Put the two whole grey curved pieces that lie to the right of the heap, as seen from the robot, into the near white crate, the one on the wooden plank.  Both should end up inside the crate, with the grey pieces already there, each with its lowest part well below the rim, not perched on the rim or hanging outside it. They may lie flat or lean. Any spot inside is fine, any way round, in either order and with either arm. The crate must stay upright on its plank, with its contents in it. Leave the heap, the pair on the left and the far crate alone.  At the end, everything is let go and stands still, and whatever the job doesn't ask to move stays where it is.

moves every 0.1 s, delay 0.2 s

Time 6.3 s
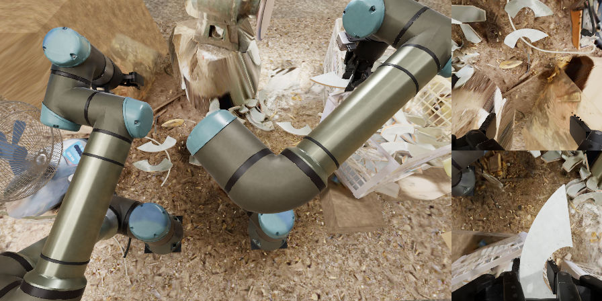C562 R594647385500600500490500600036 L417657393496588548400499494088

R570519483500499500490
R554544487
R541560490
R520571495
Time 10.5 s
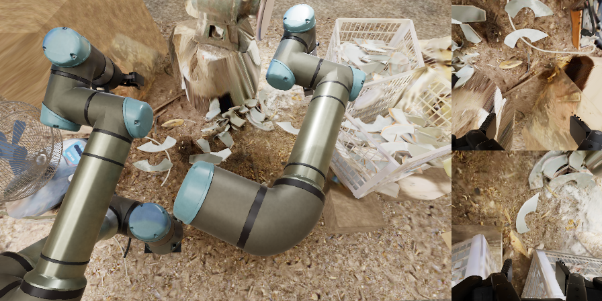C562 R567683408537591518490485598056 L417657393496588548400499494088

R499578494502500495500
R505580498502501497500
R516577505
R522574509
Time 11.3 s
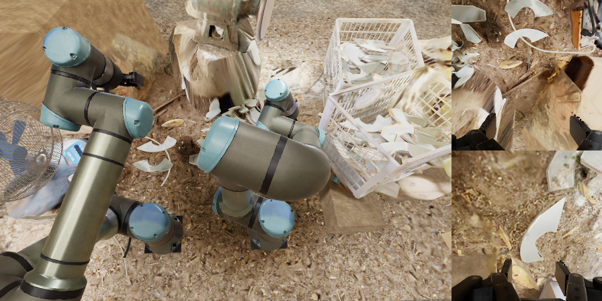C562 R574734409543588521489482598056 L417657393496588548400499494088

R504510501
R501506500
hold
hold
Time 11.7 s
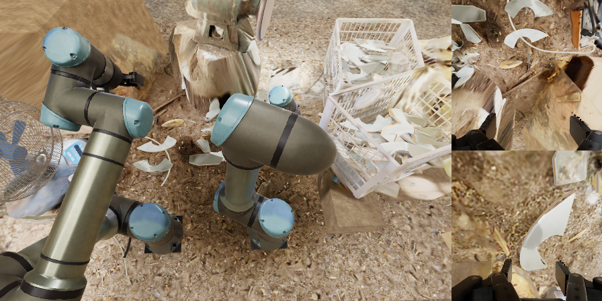C562 R577740410543588521489482598056 L417657393496588548400499494088

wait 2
R504509502500499500500
R508518504500498500500
R513527506499497500500
R514530507
R513527507
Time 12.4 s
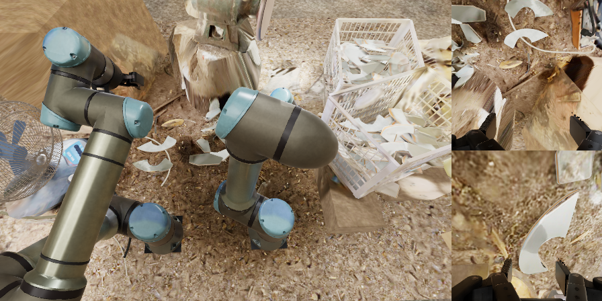C562 R579745412543588522487482598056 L417657393496588548400499494088

R511521506
R508514505
R506512504
R504506503500499500460
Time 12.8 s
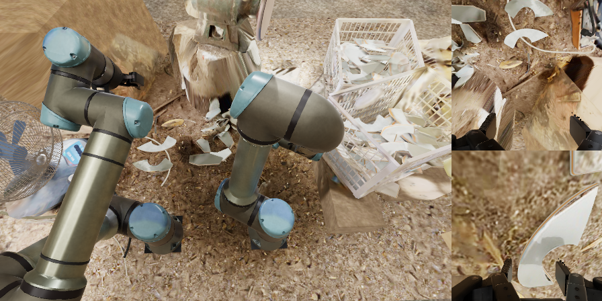C562 R583754414543588521486483598056 L417657393496588548400499494088

R502503501500499500460
R501500501500499500460
R500500500500500500462
R500500500500500500463
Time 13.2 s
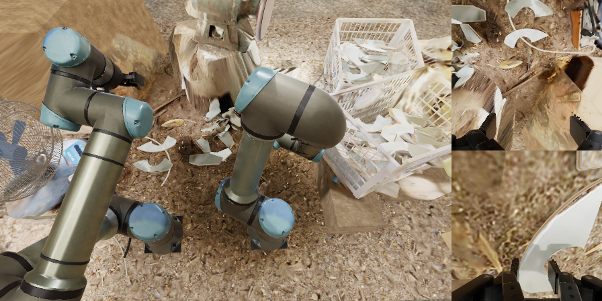C562 R584755414543588522486483597036 L417657393496588548400499494088

R500500500500500500463
R497494498500500500463
R495488496
R486471492
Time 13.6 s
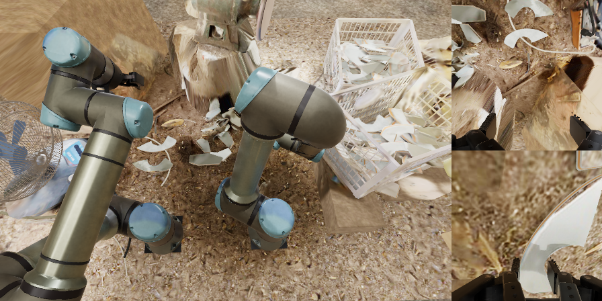C562 R584755414542588521486483598036 L417657393496588548400499494088

R481459489
R476440488
R477432489
R483423495
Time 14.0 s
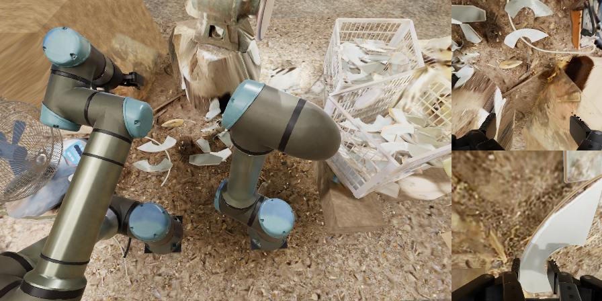C562 R578742411542588521486484598036 L417657393496588548400499494088

R489422500
R498421507501502499490
R503421511501504499490
R507421513500508500490
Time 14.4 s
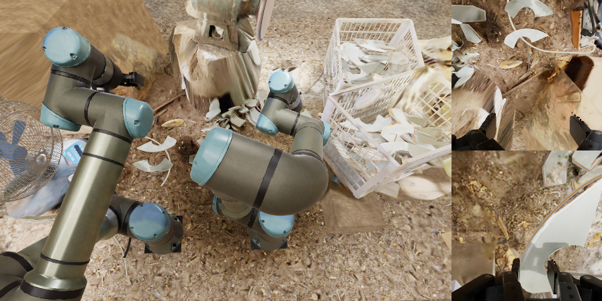C562 R573715410542588521486483598036 L417657393496588548400499494088

R507421513500510500490
R509421511500512500490
R512422510501513499490
R522425506500514500490
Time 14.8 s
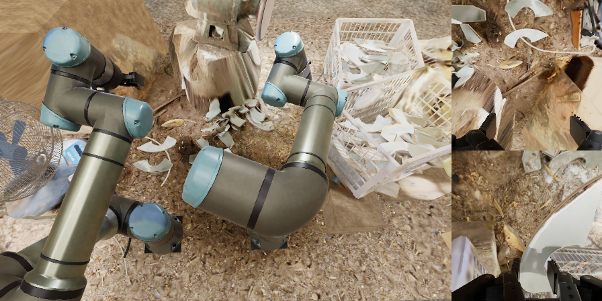C562 R575686414545588516497483599036 L417657393496588548400499494088

R529428502500515500490
R544437493500515500490
R553445487501516499490
R564462479500516499490
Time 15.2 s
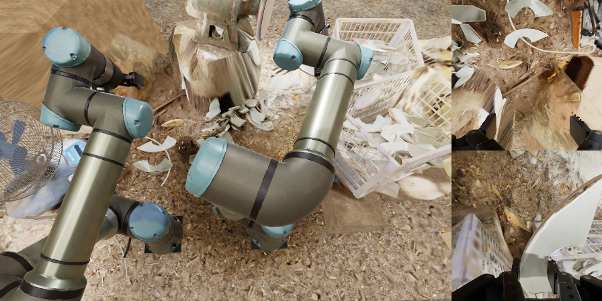C562 R585660415547588508515483597036 L417657393496588548400499494088

R568473475500517500490
R571488470500517500490
R572495468500517500490
R571502467500516500490
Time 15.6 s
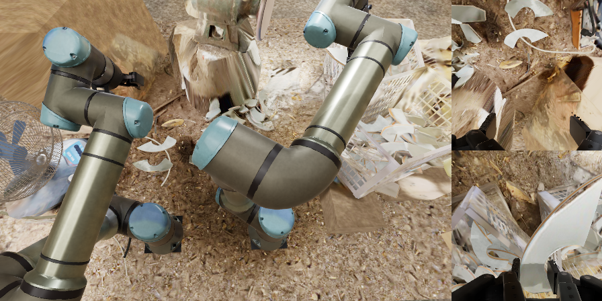C562 R609649406548588498535483592036 L417657393496588548400499494088

R572503467500515500490
R571504467500515500490
R571504467500514500490
R571508467500513500490
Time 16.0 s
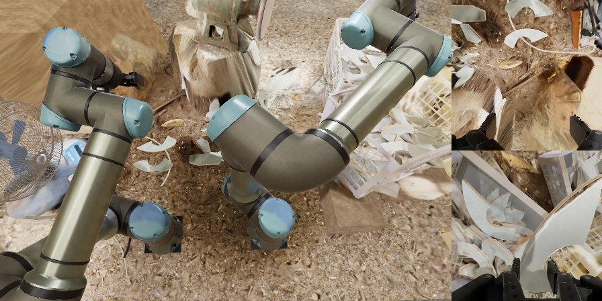C562 R635651393546588488553483583036 L417657393496588548400499494088

R571512467500512499490
R564527471500510499490
R558538473500509500490
R542555480500505500490
